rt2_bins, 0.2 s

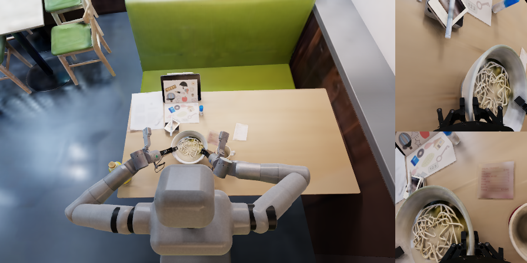R 391 -68 89, 65 26 -72, -17 -87 -46, 11. L 391 113 89, 48 -50 -72, 15 -76 63, 13. Camera -88 -23 1238, 46 0 -89, -1 -100 0

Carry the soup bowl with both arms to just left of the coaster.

0 128 128 128 128 128 128 154 128 128 128 128 128 128 155
